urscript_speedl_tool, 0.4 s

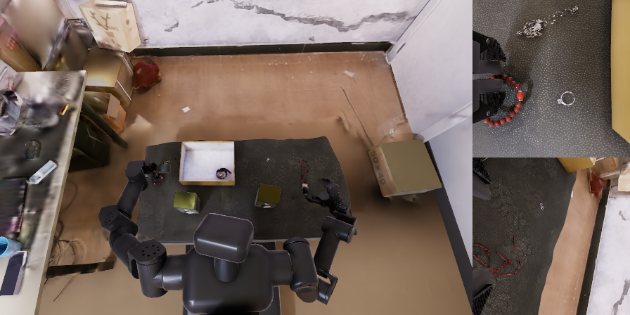R 403 1263 329, -35 58 73, 90 -1 44, 82. L -468 1402 414, -1 99 13, 4 13 -99, 6. Camera 1437, 1 94 35, 100 -1 0

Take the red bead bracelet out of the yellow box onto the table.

speedl(in_tool([0.000, 0.000, 0.000, 0.00, 0.00, 0.00]), a=5) # right
rq_move(0) # right
speedl(in_tool([-0.002, 0.003, 0.022, 0.00, 0.00, 0.00]), a=5) # left
rq_move(255) # left
